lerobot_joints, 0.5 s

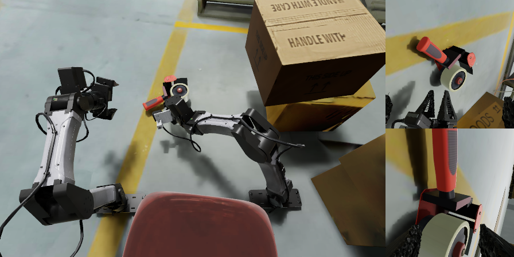R joints 51 123 81 9 17 -77, 405 114 107, 74 44 -52, 46 24 86, 52. L joints 7 73 74 -50 18 -73, 343 299 263, 64 -24 -73, 70 -21 68, 94. Camera -120 11 881, 46 0 -89, -3 -100 -1
{"right_j1.pos": 51.3, "right_j2.pos": 122.6, "right_j3.pos": 81.0, "right_j4.pos": 9.2, "right_j5.pos": 16.9, "right_j6.pos": -77.3, "right_grip.pos": 55, "left_j1.pos": 7.2, "left_j2.pos": 73.1, "left_j3.pos": 73.5, "left_j4.pos": -50.2, "left_j5.pos": 18.5, "left_j6.pos": -72.6, "left_grip.pos": 100}

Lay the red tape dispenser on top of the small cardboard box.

{"right_j1.pos": 52.3, "right_j2.pos": 124.9, "right_j3.pos": 82.1, "right_j4.pos": 12.0, "right_j5.pos": 18.4, "right_j6.pos": -79.6, "right_grip.pos": 55, "left_j1.pos": 7.2, "left_j2.pos": 73.1, "left_j3.pos": 73.5, "left_j4.pos": -50.2, "left_j5.pos": 18.5, "left_j6.pos": -72.6, "left_grip.pos": 100}
